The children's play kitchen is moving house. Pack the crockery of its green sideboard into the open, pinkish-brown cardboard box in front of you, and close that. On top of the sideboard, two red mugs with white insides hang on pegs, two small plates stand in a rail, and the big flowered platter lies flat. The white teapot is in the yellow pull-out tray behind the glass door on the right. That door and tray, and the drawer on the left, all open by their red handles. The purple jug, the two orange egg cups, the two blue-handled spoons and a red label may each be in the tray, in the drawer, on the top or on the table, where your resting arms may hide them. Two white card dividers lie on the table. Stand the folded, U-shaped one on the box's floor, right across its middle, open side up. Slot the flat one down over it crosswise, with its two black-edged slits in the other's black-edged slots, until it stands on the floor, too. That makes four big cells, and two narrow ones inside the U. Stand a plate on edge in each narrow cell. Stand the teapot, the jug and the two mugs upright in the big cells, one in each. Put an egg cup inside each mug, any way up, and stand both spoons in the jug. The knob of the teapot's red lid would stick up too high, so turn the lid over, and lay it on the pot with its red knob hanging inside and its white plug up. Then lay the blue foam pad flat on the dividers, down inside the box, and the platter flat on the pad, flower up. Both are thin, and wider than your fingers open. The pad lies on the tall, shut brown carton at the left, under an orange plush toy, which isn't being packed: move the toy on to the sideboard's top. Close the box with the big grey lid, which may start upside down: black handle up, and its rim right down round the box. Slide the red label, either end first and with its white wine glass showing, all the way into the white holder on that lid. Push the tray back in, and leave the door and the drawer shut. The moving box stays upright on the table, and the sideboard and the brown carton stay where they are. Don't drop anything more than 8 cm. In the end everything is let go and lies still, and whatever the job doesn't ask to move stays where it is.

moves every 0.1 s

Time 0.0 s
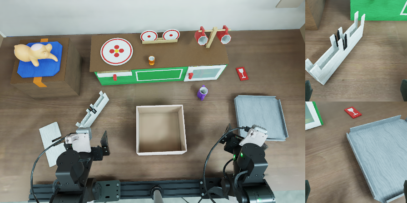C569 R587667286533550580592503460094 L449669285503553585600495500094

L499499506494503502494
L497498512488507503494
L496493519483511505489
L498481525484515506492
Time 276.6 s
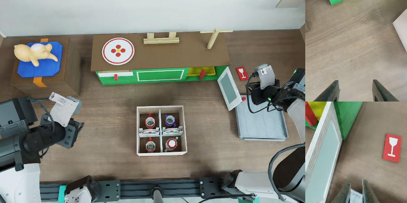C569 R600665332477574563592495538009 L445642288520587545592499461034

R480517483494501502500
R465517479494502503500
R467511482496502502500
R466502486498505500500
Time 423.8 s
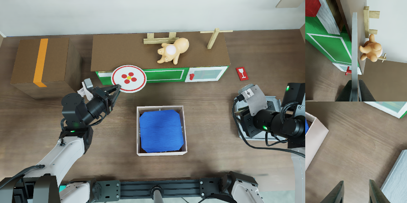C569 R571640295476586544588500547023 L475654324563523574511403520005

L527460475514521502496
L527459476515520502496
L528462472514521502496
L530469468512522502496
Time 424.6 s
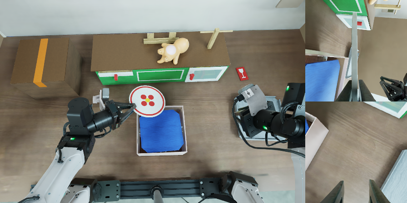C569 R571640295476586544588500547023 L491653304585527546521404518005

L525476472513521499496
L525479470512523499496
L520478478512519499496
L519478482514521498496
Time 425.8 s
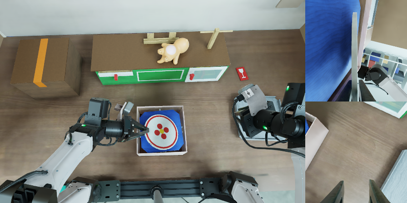C569 R571640295476586544588500547023 L501663285594534501534406511005

L506479513515504492496
L505482511512504493496
L505485508509504493496
L505487507509503494496
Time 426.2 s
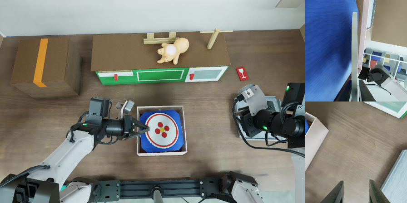C569 R571640295476586544588500547023 L501664286595532501532406507005

L504484507509503494496
L504483507508502495496
L504483508508502495496
L504483508508502495496
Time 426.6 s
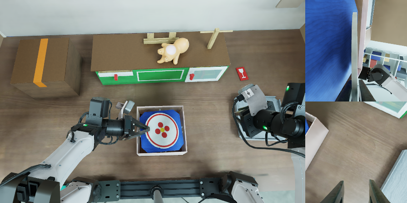C569 R571640295476586544588500547023 L502664286595532501532405506005

L504483508507502495496
L504483508507502495496
L503484507506502495496
L503485506505502496496
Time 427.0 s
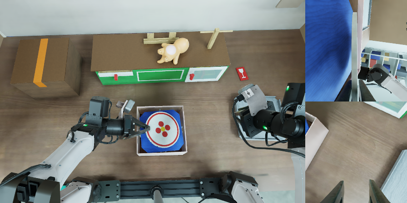C569 R571640295476586544588500547023 L502663286596530501530404502005

L502487505504501497496
L502490505504501498496
L501494503
L500496502
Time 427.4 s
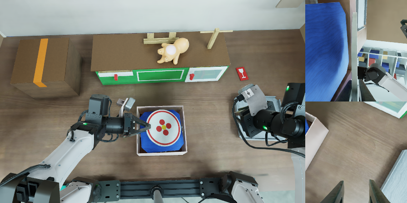C569 R571640295476586544588500547023 L503660287596527501527404500005

L500498501
hold
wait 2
L498500503500498499496
L497501505500497497496
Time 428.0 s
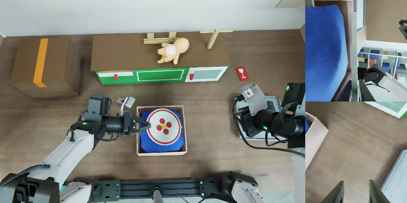C569 R571640295476586544588500547023 L503659289596526502526404496005

L496506503498497496496
L495513497493498496496
L495521493490498498496
L496524493490498499496
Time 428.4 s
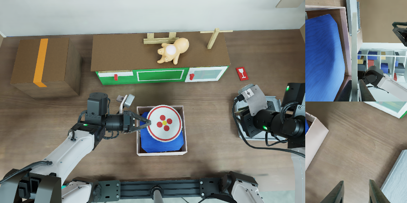C569 R571640295476586544588500547023 L503659291598522503522403492005

L496522493491498500496
L497521492491499501496
L498521492492500501496
L500521492493500501496
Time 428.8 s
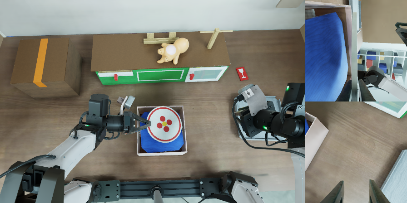C569 R571640295476586544588500547023 L503662291598521503521402494005

L501521490494501501496
L499519490493500501496
L499516490493500501496
L499514491493500501496
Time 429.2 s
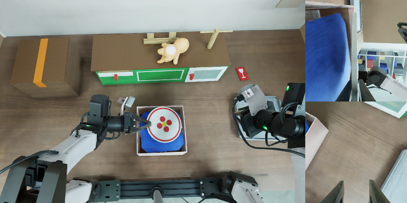C569 R571640295476586544588500547023 L503663291598521503521402494005

L499514491493500501496
L499513491493500501496
L499513491493500501496
L499510493495500501496
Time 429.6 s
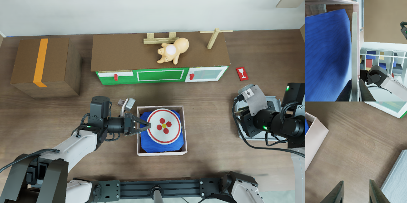C569 R571640295476586544588500547023 L503666289598522502522402498005

L499506495497500501496
L499503497
L500502498
hold
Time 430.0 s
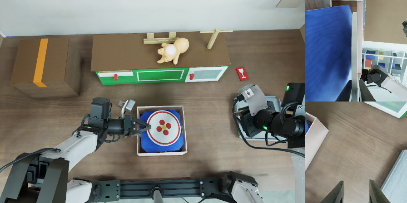C569 R571640295476586544588500547023 L503667288597522501522402500005

hold
hold
hold
R509512498503505500500 L500501501500499506514
R518524495506511501500 L500502501500499511505
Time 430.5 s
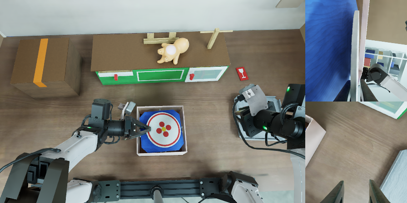C569 R573642295478585548590498544023 L503668286597525499525403506010

R524533489506514502500 L500498507506499514508
R523533487507513504500 L500497512509499515500
R519529489506510504500 L499496514511499514500
R518529490507509504500 L499496515511499514508
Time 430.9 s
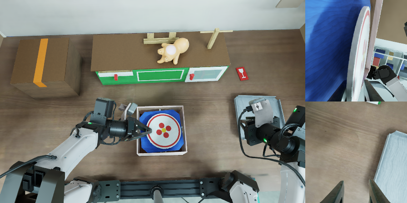C569 R583653292486581557596497527023 L503669285593537497537408508017

R518530491508509503500 L499495514510499514508
R516529491508508503500 L498495514510498514500
R515530493508509503500 L495497514509498515500
R516532497509510504500 L494497514509499516500
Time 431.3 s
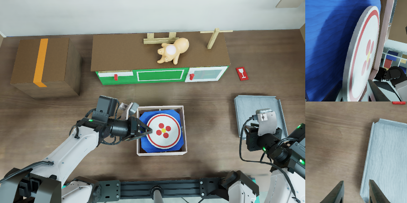C569 R591663289495575566599495513023 L502670284587550496550414507023

R510526497507508504500 L495495515509499513500
R505527503507510506500 L494496515510499514500
R505527512510512505500 L492496514509499516500
R501530515506511507500 L486487514508499516500
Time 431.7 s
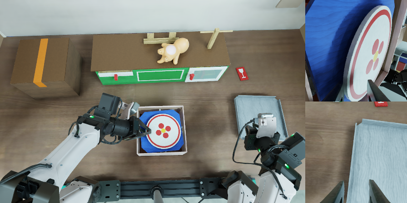C569 R596670293503565576600492502023 L500671284579561495562422507023

R495531516500507509500 L480479516509498515500
R496522509497505508500 L475470518516500514500
R497518500495505507500 L471466518521502515500
R499510496497504504500 L466467517524503517500
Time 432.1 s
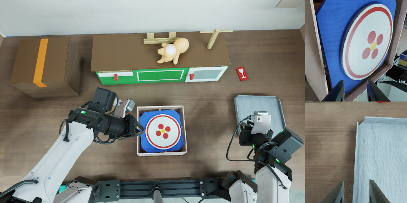C569 R595676296502566575600499499023 L494663284570572497572430502023

R500505498498503502500 L462470516526504519500
R499506498 L457474515526504520500
R499505498 L453476514525505521500
R499505498 L462481514520504517500
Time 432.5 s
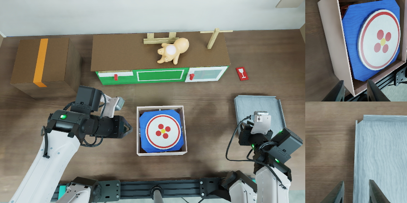C569 R595676296502567575600500497023 L483657285558581509582444487023

R499503499 L461482513520504517500
R499502499 L457481510519504517500
L460481510518504516500
L459479510519505517500
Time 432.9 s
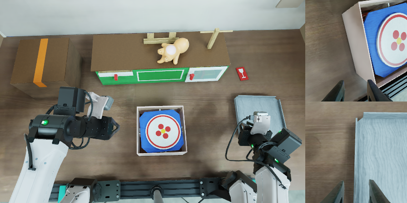C569 R595677296503567574600500496023 L472653286548586518587456478023

L455480508519505518500
L458480507517504517500
L459479506517505517500
L461481505516505517500
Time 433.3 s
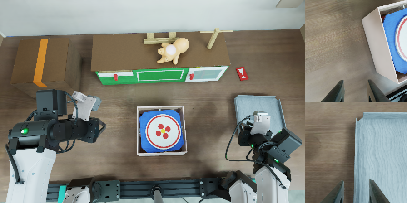C569 R595677296503567574600500496023 L460649287538588528591470471023

L463481505515505517500
L471483504512504514500
L474484504511503513500
L477485503510502512500
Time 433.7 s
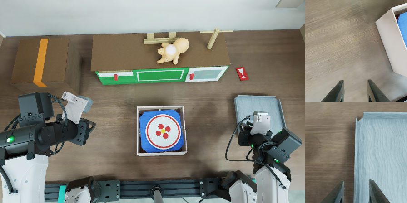C569 R595677296503567574600500496023 L453647287531588536592482465023

L478485502509502511500
L480485503508501510500
L482486503507501509500
L483486502507501509500
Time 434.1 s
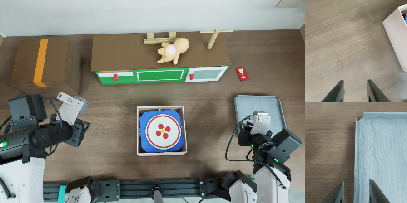C569 R595677296503567574600500496023 L449646287527588539592489462023

L483486502507500509500
L483485502507500509500
L485487502506499508500
L488488502505499507500
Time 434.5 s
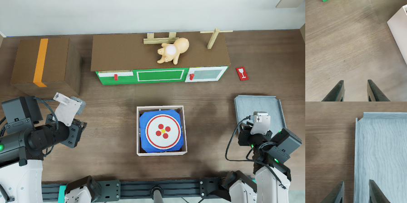C569 R595677296503567574600500496023 L447645287525587542591493460023

L490489501504499506500
L490489502504498505500
L490489502504498505500
L491490502504498505500
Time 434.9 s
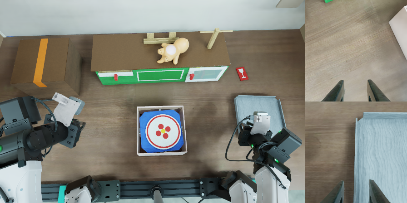C569 R595677296503567574600500496023 L446644288524587543591495460023

L493492501503498504500
L495495501501499503500
L497498501
hold
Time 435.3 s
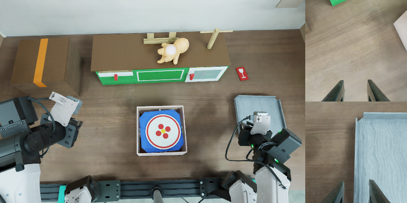C569 R595677296503567574600500496023 L444642288520587546592500461023

hold
hold
hold
R500506506
R500511512501499499500
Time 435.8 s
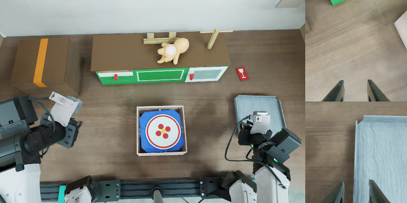C569 R595677297503565576600498498023 L444642288519587545592500461023

R499516515
R499521512498502502500
R500516507498503503500
R502513506498504502500
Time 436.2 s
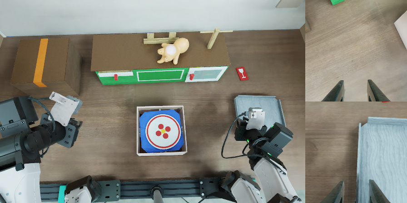C569 R594682302502565576600499499023 L444642288519587545592500461023

R502511507499503501500
R502511507498503501500
R501510504498503502500
R502508504498502501500
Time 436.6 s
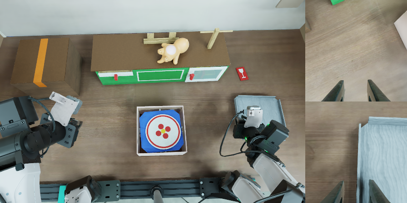C569 R594684304502565576600499498023 L444642288519587545592500461023

R502508505
R502508506
R503508507
R503506505
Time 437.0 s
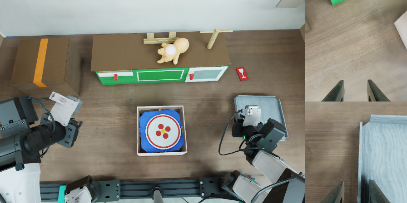C569 R594686306501565576600500499023 L444642288519587545592500461023

R503503504
R503501503
R503500503
R503500503
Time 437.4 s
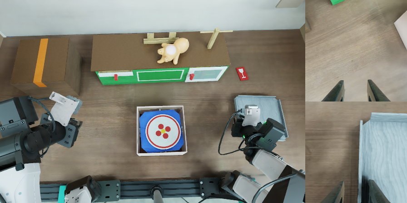C569 R594687306501566575600500498023 L444642288519587545592500461023

R503500503500502500477
R503499503500502500477
R502499502500501500495
R502499502
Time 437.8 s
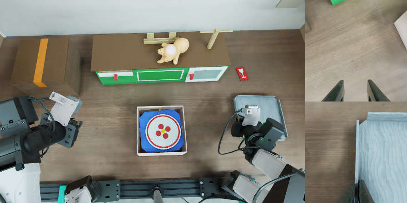C569 R594687306502566575600500497003 L444642288519587545592500461023

R502499502
R502499502
hold
hold
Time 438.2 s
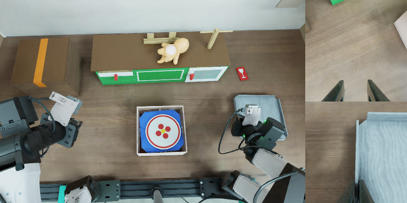C569 R595687306502566575600500497003 L444642288519587545592500461023

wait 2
R500492498504500498498 L512498499501499492500
R499484497507500496498 L524497499503499485500
R498471498507500496498 L535495498503498479507
R498463498505499497498 L542494496504497475507
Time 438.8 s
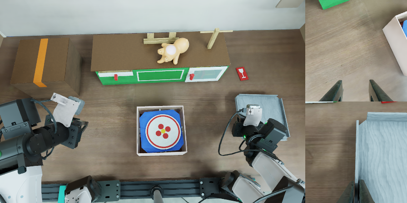C569 R594683305503565576600500496003 L451641287530583547592489461028

R500457502502500499498 L545493497504496474506
R503447510503500500498 L546492496503496473500
R498449513499500504498 L546493495502496472505
R492456512494500509498 L545493494500495471500
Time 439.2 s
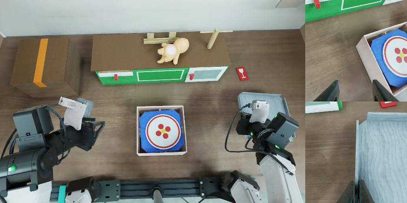C569 R592672305499571570600507495003 L465638287548570553587471460035

R482460511491500512498 L544494493499495471505
R476460512489501513498 L543495493497494471500
R483470510494501508498 L529499493495495478500
R482472510496503507498 L523502495493494480500
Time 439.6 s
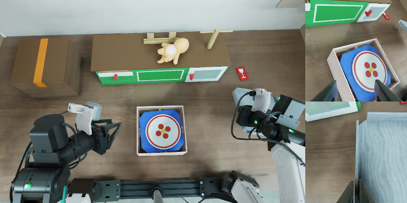C569 R585662307488579560598520494003 L477635286562554557578453459038

R476473507493503509498 L522502499495494481500
R473472508492502510498 L522502498496495483500
R473469510493503510498 L518504500495494484505
R471469509493503510498 L515505503496493484505
